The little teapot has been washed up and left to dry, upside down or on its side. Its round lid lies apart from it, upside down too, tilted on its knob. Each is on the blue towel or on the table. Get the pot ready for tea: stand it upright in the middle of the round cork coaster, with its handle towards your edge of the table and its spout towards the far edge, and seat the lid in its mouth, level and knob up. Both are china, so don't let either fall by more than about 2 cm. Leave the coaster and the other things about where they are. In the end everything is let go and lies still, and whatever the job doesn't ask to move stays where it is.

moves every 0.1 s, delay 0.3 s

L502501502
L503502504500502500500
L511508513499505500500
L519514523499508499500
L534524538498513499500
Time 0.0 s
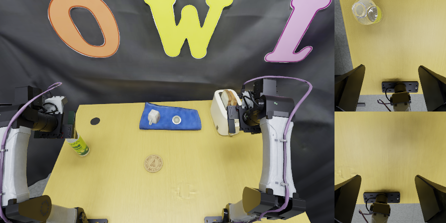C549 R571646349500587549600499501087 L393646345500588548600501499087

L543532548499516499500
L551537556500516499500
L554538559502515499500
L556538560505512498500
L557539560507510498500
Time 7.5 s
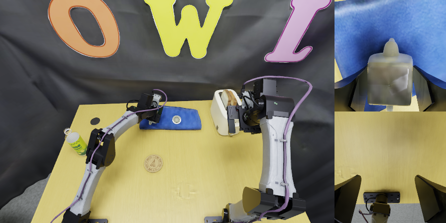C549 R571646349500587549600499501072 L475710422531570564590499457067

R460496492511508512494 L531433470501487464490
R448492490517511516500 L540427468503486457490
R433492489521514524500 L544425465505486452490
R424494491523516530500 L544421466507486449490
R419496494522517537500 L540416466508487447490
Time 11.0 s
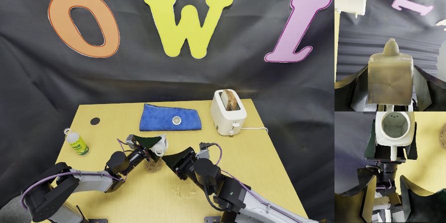C549 R495656326442529576535593491038 L493661348572485568471405510067

L499496499
L499496499
L499496499
L499496499
L499496499
L499496499
L499497499
L500498499
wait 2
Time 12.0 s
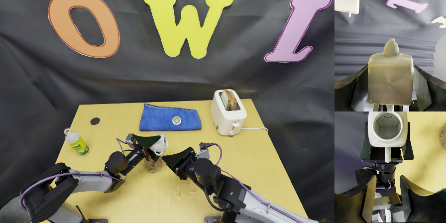C549 R495656326442529576534593491038 L493660348571483568469405509067

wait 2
R494501506501500500500
R488503511
R484503516502499500500
R483503516
R486499515503499501500
R490494509504498502500
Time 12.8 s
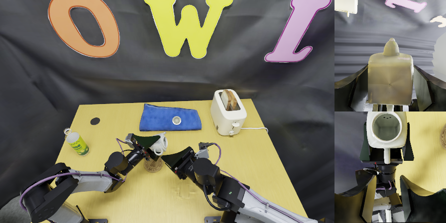C549 R492659328443530576536593490038 L493660348571483568469405509067

R490492508504498502500
R490494508504497502500
R490497509503497501500
R490498508503497500500
R490499507502497500500
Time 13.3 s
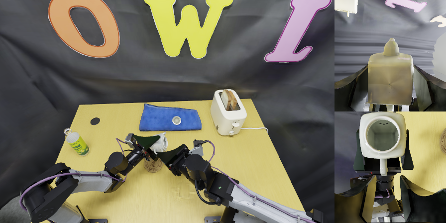C549 R489659331443529577536593491038 L493660347571483568469405509067

R490497506502497500500
R493497505502497501500
R495496503502497501500
R496497502502497501500
R496498501502497500500
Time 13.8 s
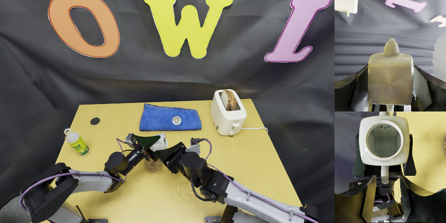C549 R487660333443529577536593491038 L493660347571483568469405509067

R496499501502497500500
R496499501502497500500
R496499501502497500500
R496500501
R497501501
